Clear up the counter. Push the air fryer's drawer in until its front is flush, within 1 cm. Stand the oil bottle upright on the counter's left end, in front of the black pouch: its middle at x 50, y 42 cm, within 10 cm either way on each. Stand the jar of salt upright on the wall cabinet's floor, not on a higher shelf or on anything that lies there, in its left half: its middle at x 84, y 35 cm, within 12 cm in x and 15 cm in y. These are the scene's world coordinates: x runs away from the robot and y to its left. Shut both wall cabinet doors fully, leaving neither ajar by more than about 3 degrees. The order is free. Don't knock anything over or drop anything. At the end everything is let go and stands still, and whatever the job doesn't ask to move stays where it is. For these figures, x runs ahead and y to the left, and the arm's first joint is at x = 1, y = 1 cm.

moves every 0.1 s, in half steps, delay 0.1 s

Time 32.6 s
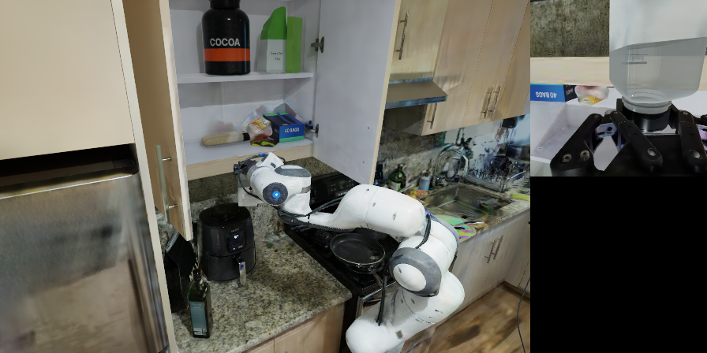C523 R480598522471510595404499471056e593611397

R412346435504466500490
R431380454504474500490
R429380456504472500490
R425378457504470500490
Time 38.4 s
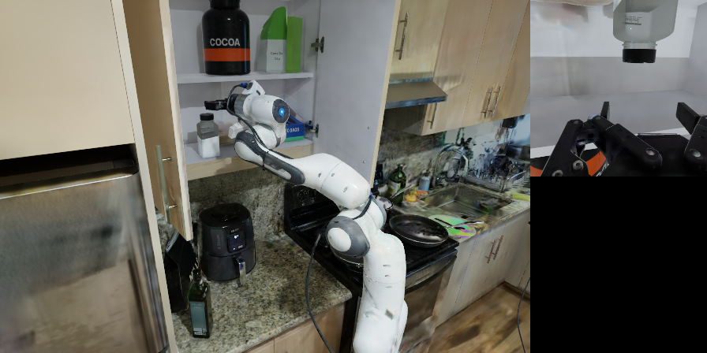C523 R450545539433505574426501433088e564615434

R502526502494502496500
R502516502
R500506504
R500502504
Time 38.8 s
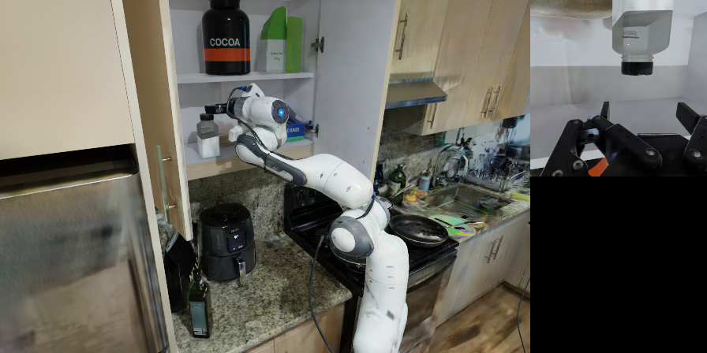C523 R450549538434509574425500433088e566614432

R498498504
R498496504
R498496504
R498496504
R498496502
R498496502
R498496502
R498496502
R498496502
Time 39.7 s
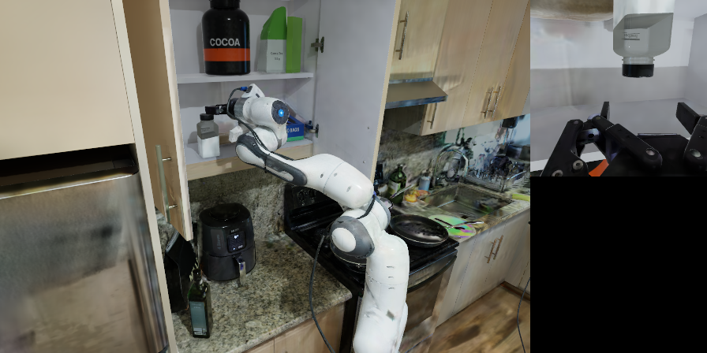C523 R450550538434509574425500434088e566614432

R498496502
R496496502
R496496502
R496496502
R493494490504498498500e500500498
R485492457509492489500e509494485
R476490403517486477500e526486464
R470490340528476460500e550478441
R472494275539468446500e581472415
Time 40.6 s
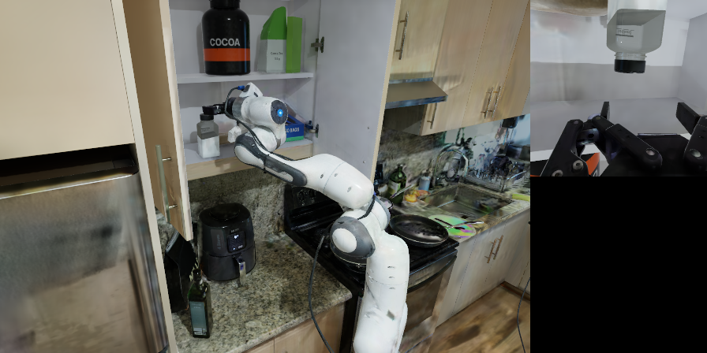C523 R447548533432508573428507431088e567613430

R489508224548462433500e614470397
R509520287537472448500e603476414
R532536270545470443500e627482410
R551552252558468436500e645492411
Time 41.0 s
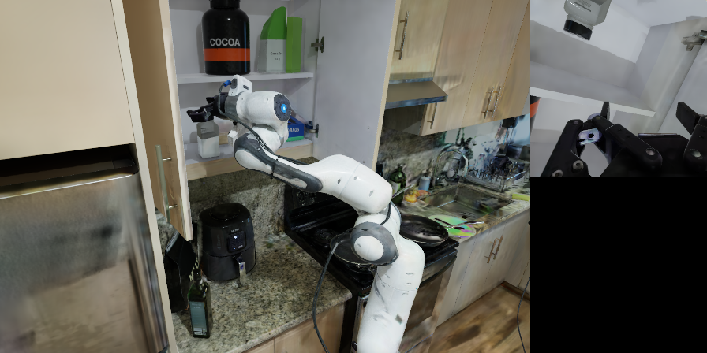C523 R441543498423511562445539426088e574610421

R546554311547476447500e620496432
R565562280557472444500e640506431
R588572270568470440500e656518438
R609582251582466437500e673530443
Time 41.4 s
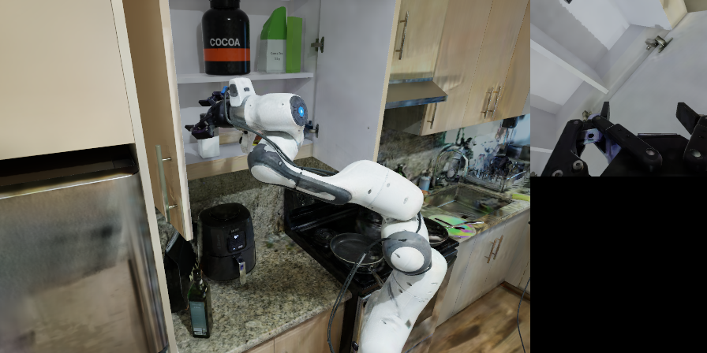C523 R445544465417514555469570435088e589610411

R597576318561474452500e642528459
R610580339561478456500e644538467
R614584367564482458500e637544480
R609586375566482458500e630548488
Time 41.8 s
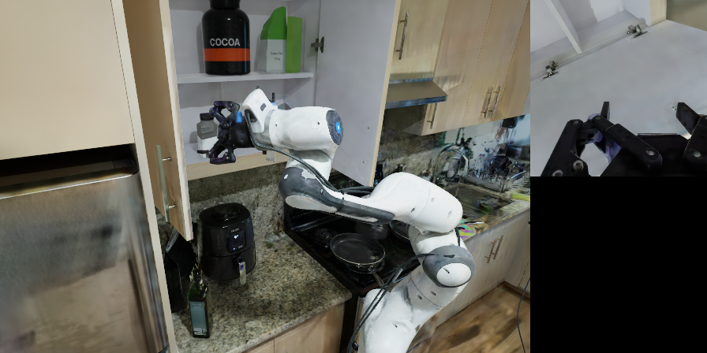C523 R457550432413516547495592461088e606613405

R602582394558484464500e616548495
R582568433542488473500e592540498
R557554474525494482500e564530502
R532542502513498489500
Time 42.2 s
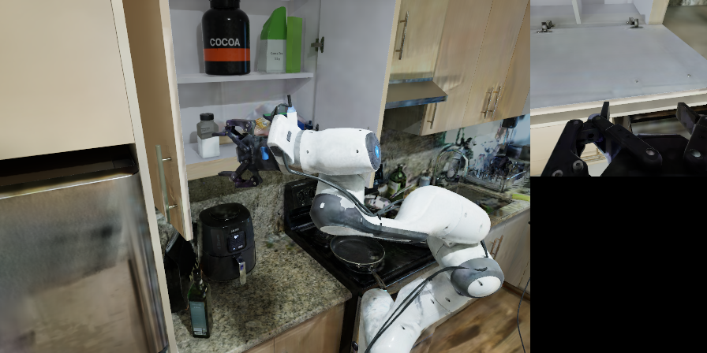C523 R469556414412515545511599488088e619617403

R517534515505500492500
R509530515502500494500
R509526513
R511522513
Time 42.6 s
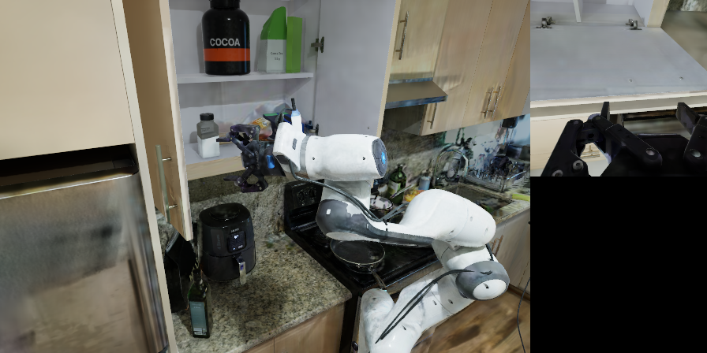C523 R470559414412516545513599492088e622619403

R511518511
R510512507
R508508502
R504504498
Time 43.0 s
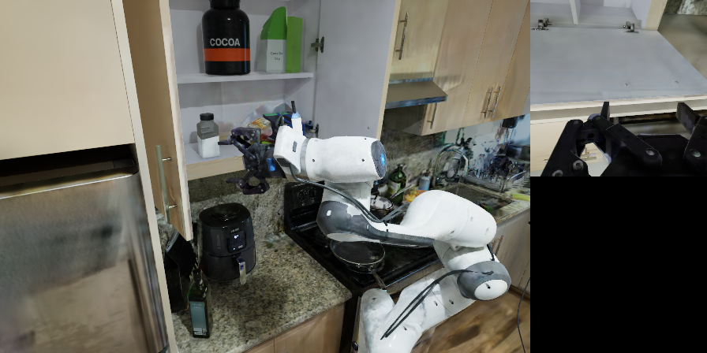C523 R471561416413517546515599492088e623619403

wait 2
R496498500
R496498500
R496498500
R496498500
R496498500
R496498500
R496498500
R496498500
R498496500
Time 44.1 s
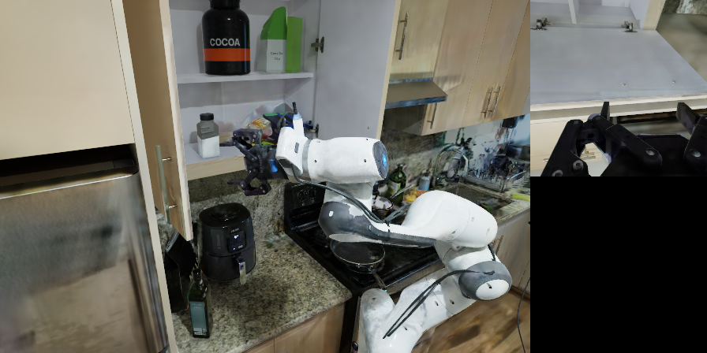C523 R472561415412517545515598492088e624620404

R498496500
R500494500
R500494500
R500494500
R498496500
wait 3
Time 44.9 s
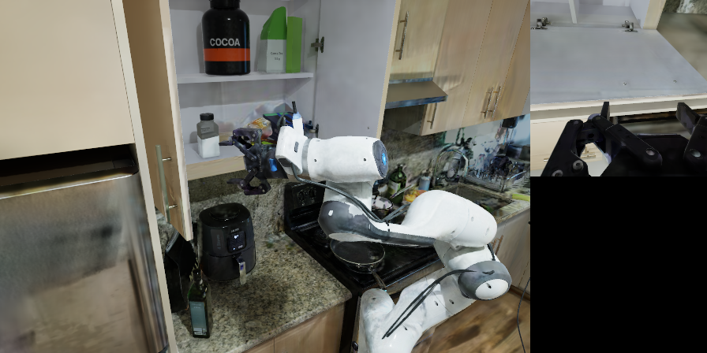C523 R472561415412517545515598492088e623619403

R474500494500516500460
R447500485500530500460
R420500475500536500460
R402496468500534502460
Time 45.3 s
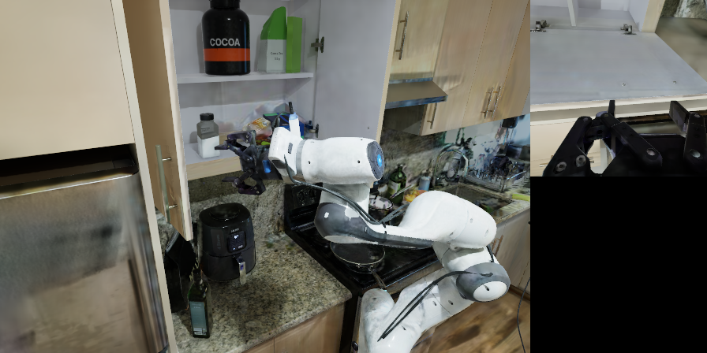C523 R469562414415518550516598491069e620618401

R398490468500530504460
R400484472498520504460
R404480470498514506460
R406480468498508506468
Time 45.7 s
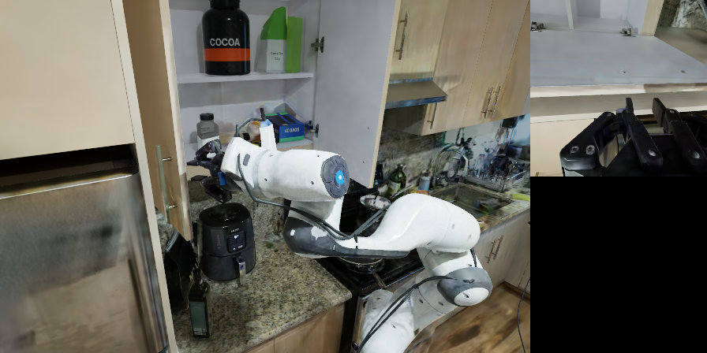C523 R454563409422519560517598491027e604614395

R417482489498506506478
R426484509498504506488
R438484534498504506500
R447484549498504506500
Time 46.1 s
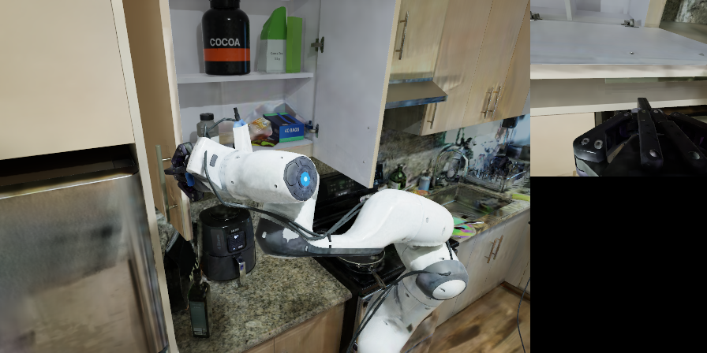C523 R442563408423519561517598490000e592611397

R471484548498502506500
R495486544500502508500
R520486533502500508500
R538488524504500506500
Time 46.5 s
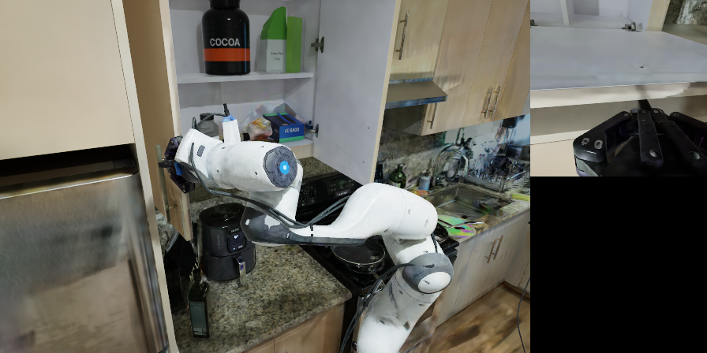C523 R437562418424520562515598487000e587611400

R555498521
R570504526
R584508537504504502500
R593510546504506502500
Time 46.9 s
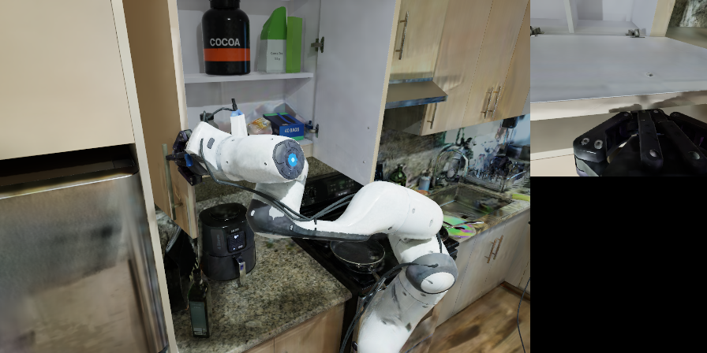C523 R441560423424519562514598488000e591611400

R596512556504506502500
R594514560
R590516561502504500500
R586518565
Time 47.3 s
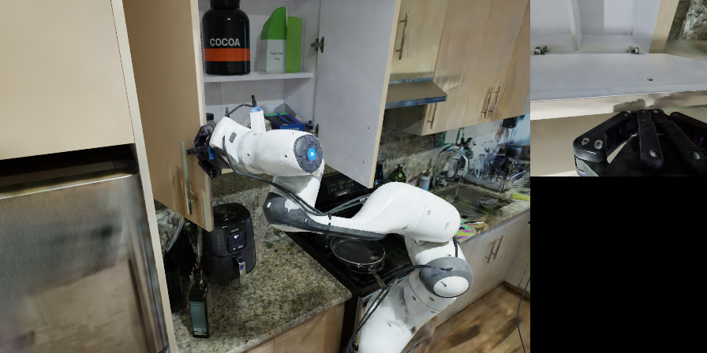C523 R452559432426518565513598488000e600612398

R582518565502504500500
R578520565
R574520568502504502500
R570520570
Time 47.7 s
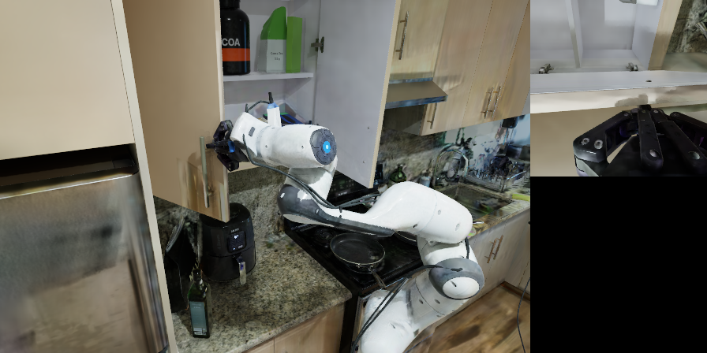C523 R462559443428518567513598488000e607614398

R566520570502502502500
R561520572500502500500
R557520575
R551520573500502500500
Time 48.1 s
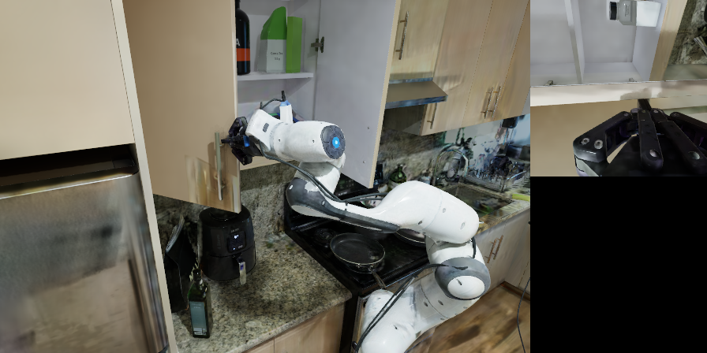C523 R470559456430518569513598488000e612615399

R545518575
R541518578502502502500
R537518576
R533518580500500500500
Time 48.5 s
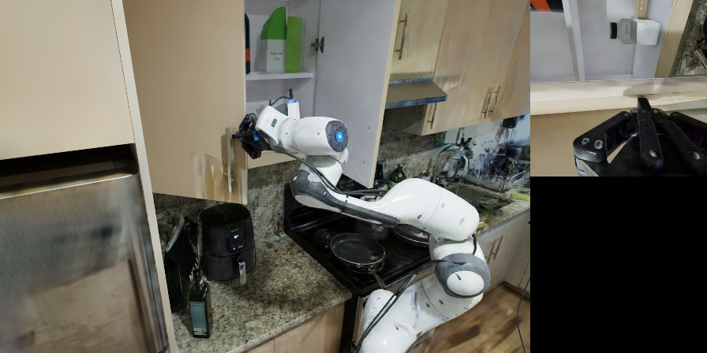C523 R476559469432518571512598487000e614616401

R529518582500500500500
R523516581500500500500
R515516581
R505514584500500500500
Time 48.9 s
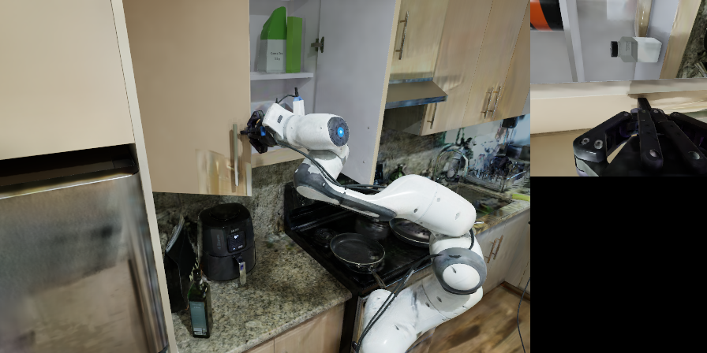C523 R481559483434518573512598487000e615616403

R501514582
R493510585500500500500
R489506587500500502500
R485500585500502502500
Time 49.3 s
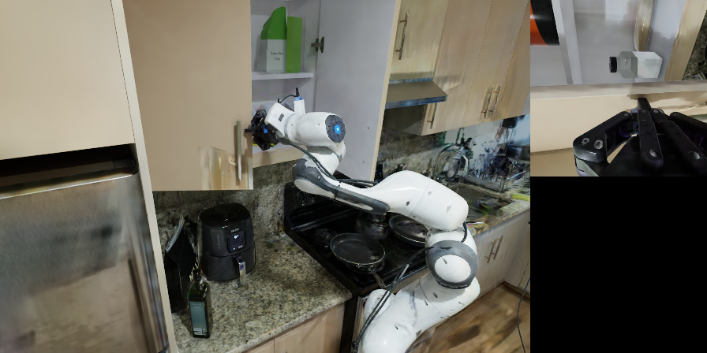C523 R483561497435518574512598487000e613615406

R477498590
R473498590500502502500
R469496588
R465496590502502502500
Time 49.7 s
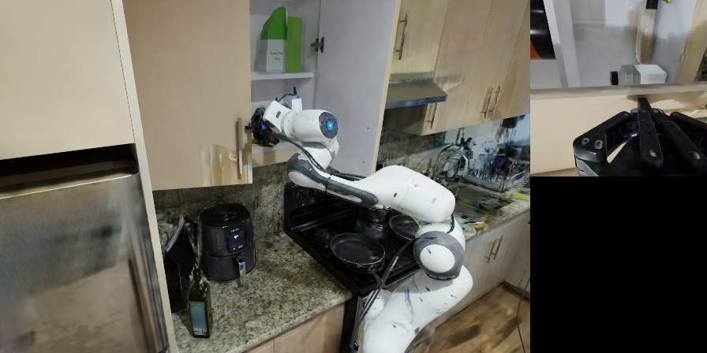C523 R483562511437518576512598486000e608613411

R461494591
R459494589502502502500
R459494581
R460492571
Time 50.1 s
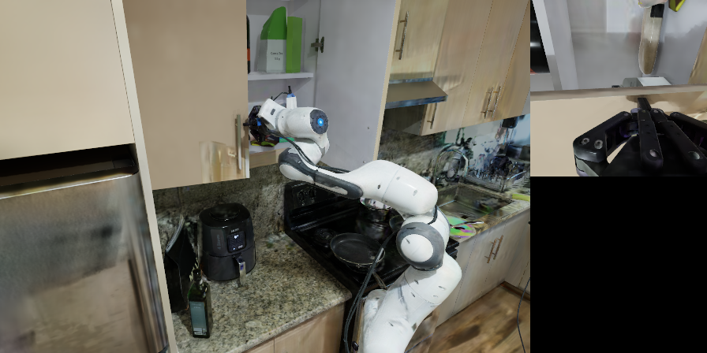C523 R480562524439518577511598486000e601611416

R463492550
R466490540502500502500
R470490530
R475490520
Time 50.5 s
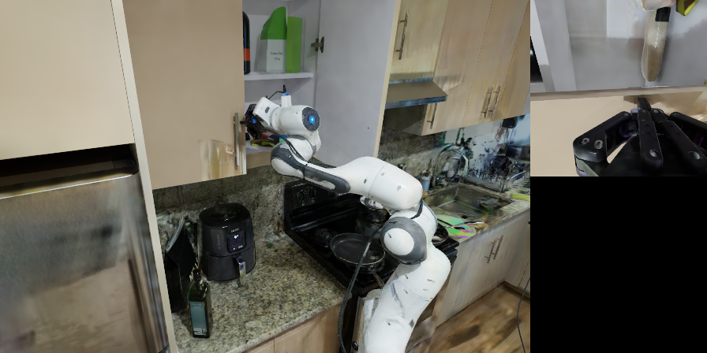C523 R477562533440518578512598486000e594610420

R477492517
R479494515
R481496513
R481496513500500502500
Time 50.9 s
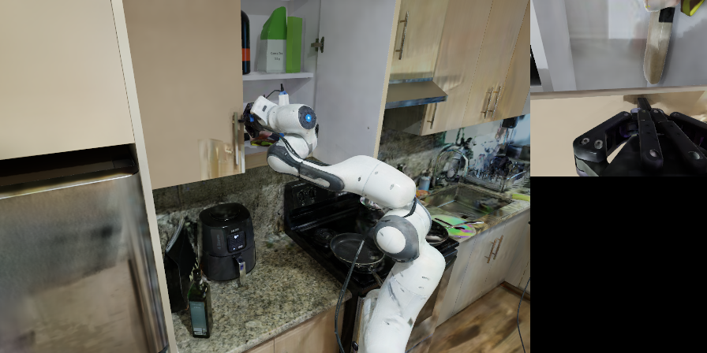C523 R475562536440518578512598486000e590610422

R479496513
R479496513
R479498513
R483498509
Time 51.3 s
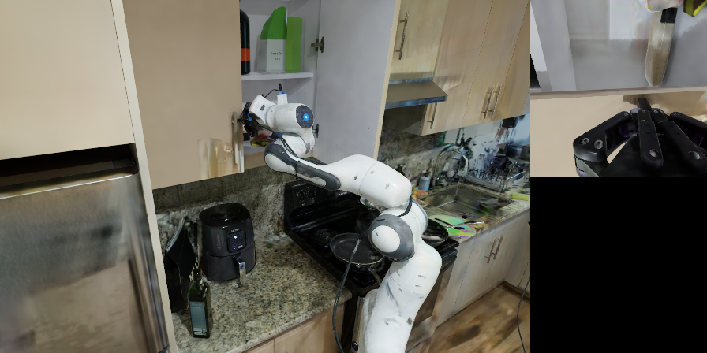C523 R474561539440518578511598486000e588610423

R486498503
R500500500500500500500
hold
hold
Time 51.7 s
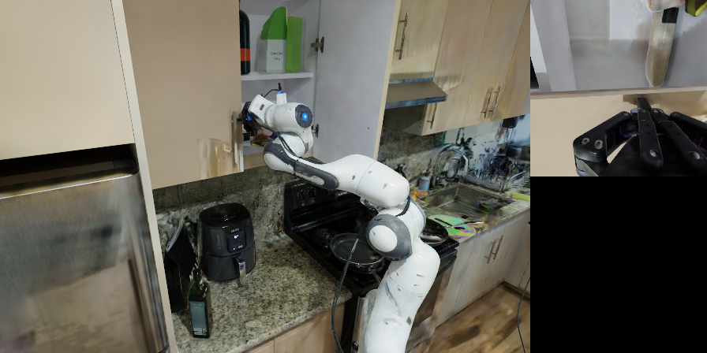C523 R474561539440518578511598486000e587610424

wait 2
R527502488500502500500
R555502477500506500500
R580502465500508500500
R595508450498508500500
R602516440496508500500
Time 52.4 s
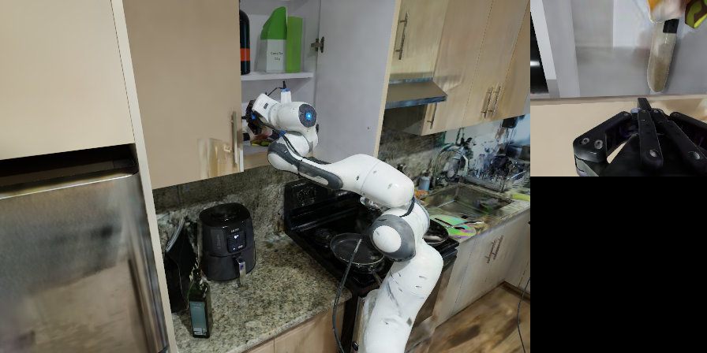C523 R480559539443517581511599488000e591610422

R602522436494508500500
R602526436494508502500
R600528436494508502500
R598530438496508502500
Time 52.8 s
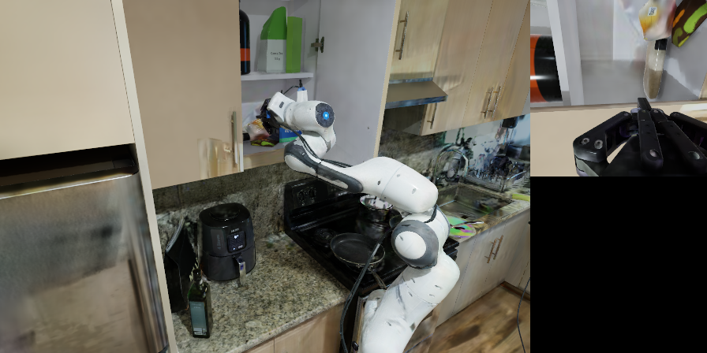C523 R494557533447517583511599487000e602611416

R598532438496508500500
R598532438496508500500
R596530440496510500500
R596528440498510500500
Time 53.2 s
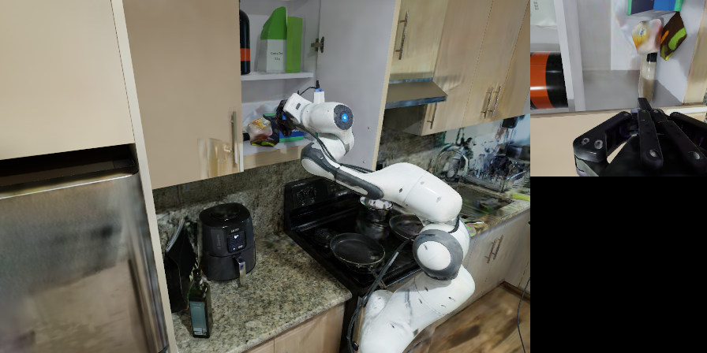C523 R508558527450517585510599486000e612614409

R596528440498510502500
R595528442498510502500
R597530444498510502500
R597528444498510500500
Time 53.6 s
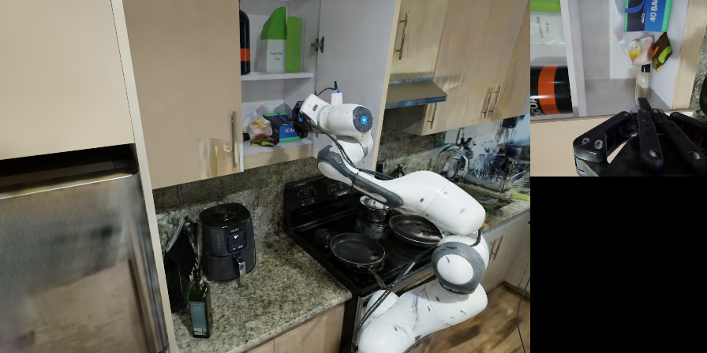C523 R522558521453517587509599486000e621618402

R595528444498512500500
R595528444498512500500
R593528444498512500500
R593528448500510500500
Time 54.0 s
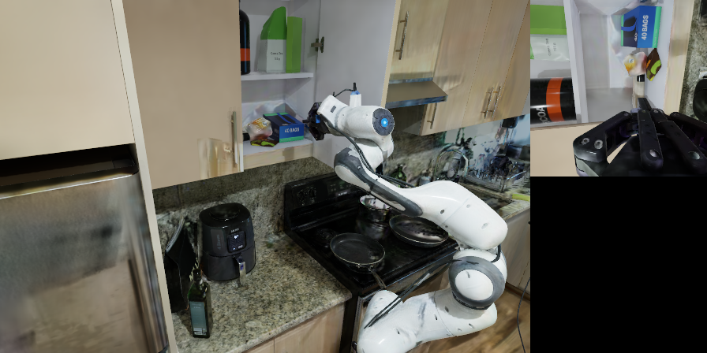C523 R536558515458517589507598484000e628624395

R595526448500510498500
R595526450500510498500
R595526450500510496500
R593526450502512496500
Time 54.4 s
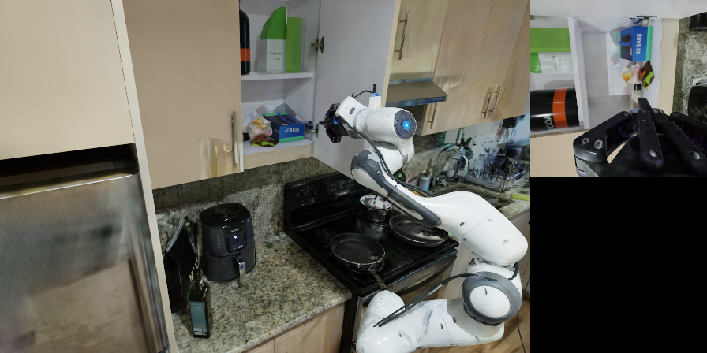C523 R550558509461518590506598483000e634630389

R593526450502512496500
R591526450502512496500
R593526452500512496500
R593524452500512498500
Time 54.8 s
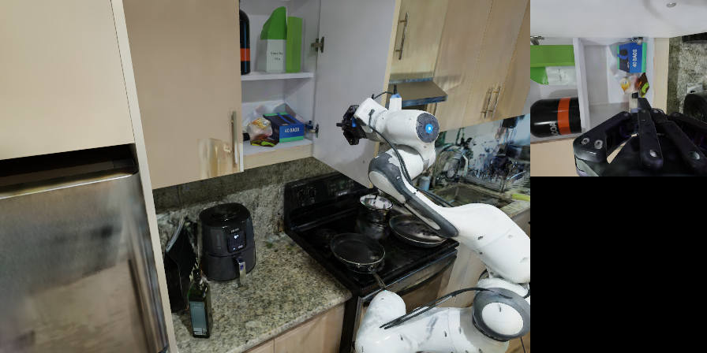C523 R563558503466517592505598483000e638636384

R593524454500512498500
R591524454502512498500
R591524454502512496500
R591526456500512496500
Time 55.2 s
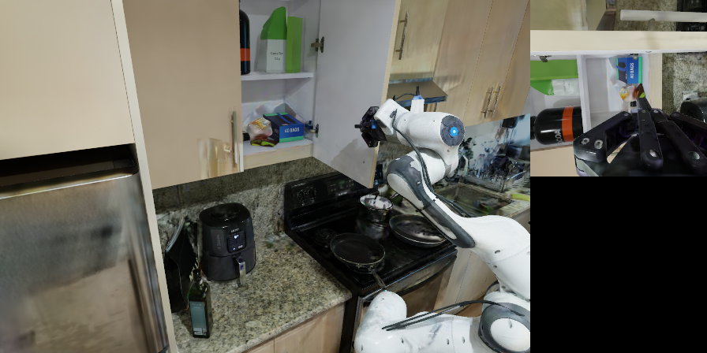C523 R577558496470517594504598483000e641643379

R594524462500510496500
R596522470500510496500
R591520478500510498500
R592518504500508498500
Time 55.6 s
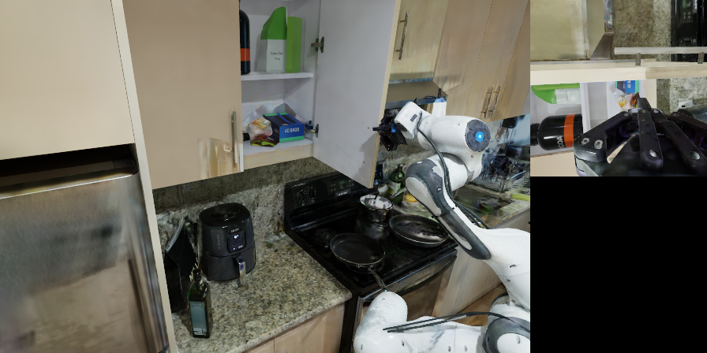C523 R590559491474517595504598483000e644649376

R594516528500508498500
R593514544500506498500
R576512557
R556508563
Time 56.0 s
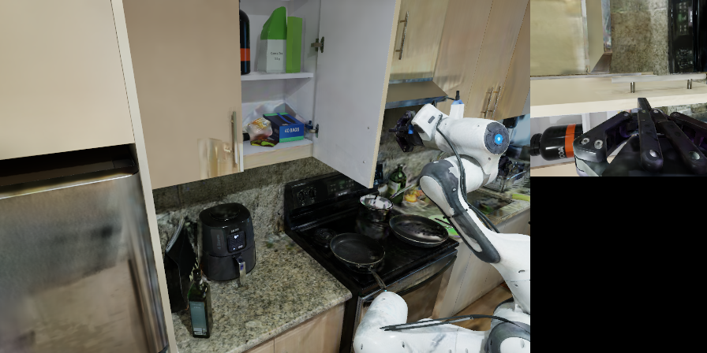C523 R604560493477517596503598483000e646652375

R520504571
R493500581
R477496578
R472494572
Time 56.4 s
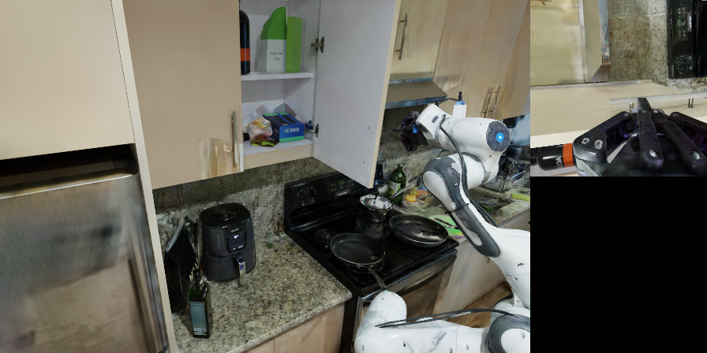C523 R609562501476518596503598482000e648651379

R463492550
R454492533
R449492513
R446494501
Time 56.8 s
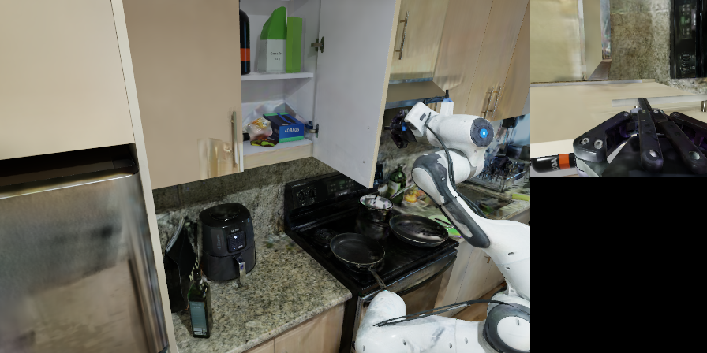C523 R604562507476518595505598482000e647648382

R439496490502502502500
R433500482
R419506479500500502500
R406508476500498502500
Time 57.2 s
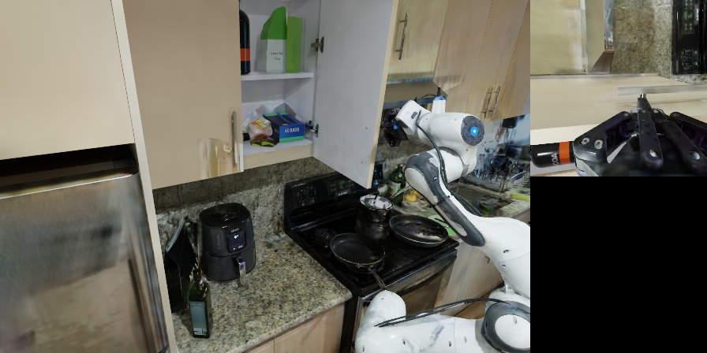C523 R596560505475518595506598483000e645645382

R396510476
R392510479500498504500
R393512481500498504500
R393510487500496504500
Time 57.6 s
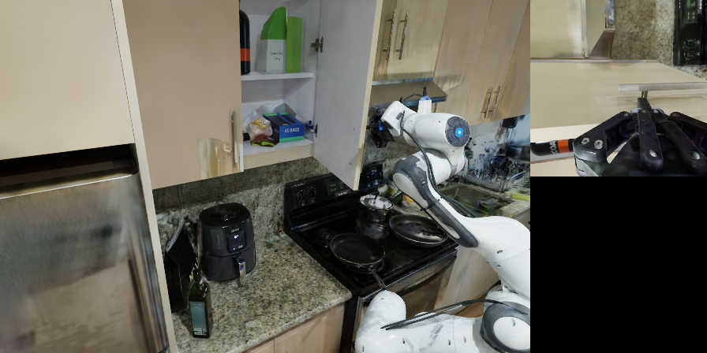C523 R583560501473518595507598483000e643643381

R393510491
R393510493500496504500
R392510497498496506500
R390510501498496506500
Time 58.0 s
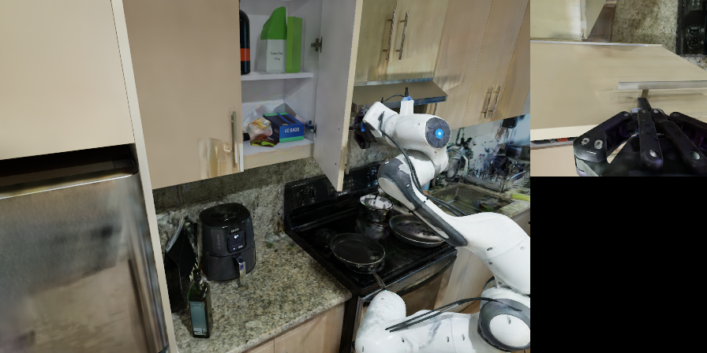C523 R568560499471518594507598484000e640640382

R392510503498496506500
R390510509
R391508513500496504500
R393506517
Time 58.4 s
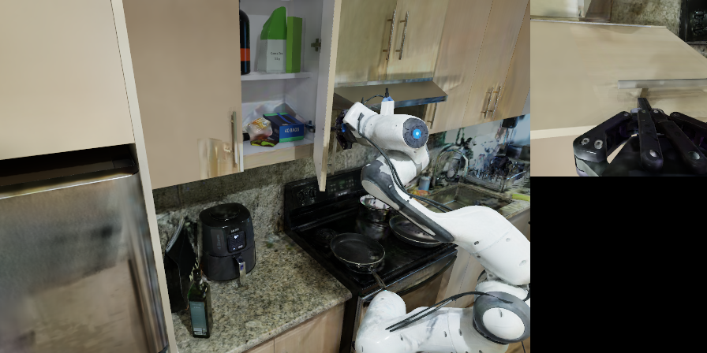C523 R553560499468518593507598483000e636635384

R395504522500496504500
R395502526
R400498530500498504500
R400494536500498506500
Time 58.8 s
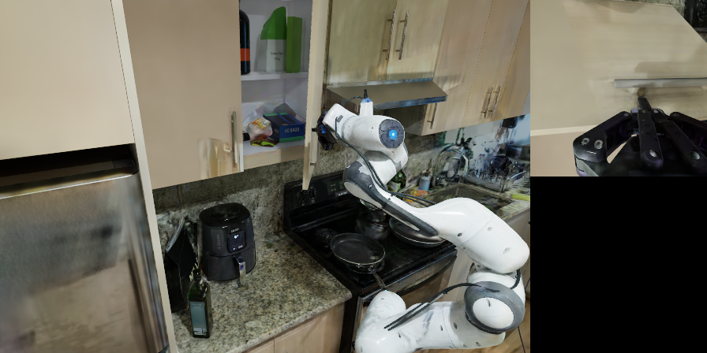C523 R539562501465519592508598483000e631629386

R400492540500498506500
R403492544500498504500
R405492548502498504500
R405490552
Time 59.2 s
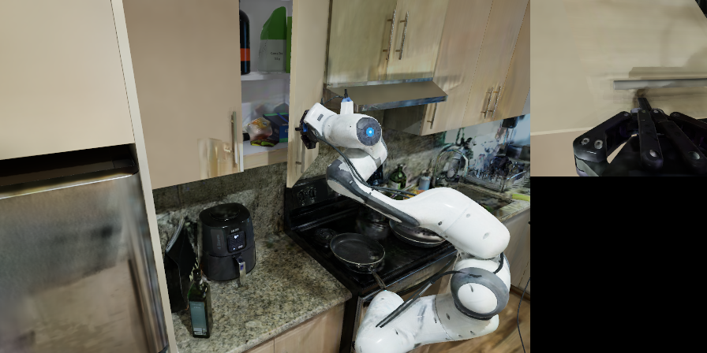C523 R525562506463519591509598483000e624623391

R407490552502498506500
R409490558502498504500
R412490562502498504500
R416488563502496504500
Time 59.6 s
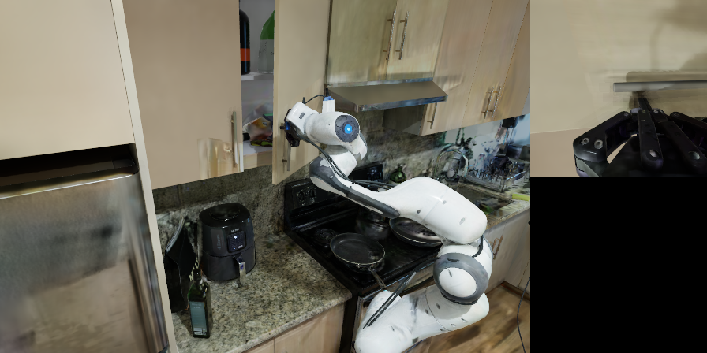C523 R512563513461519590509598483000e616617397

R416488567502496506500
R418488571502496506500
R418488569500496506500
R418490571500494506500
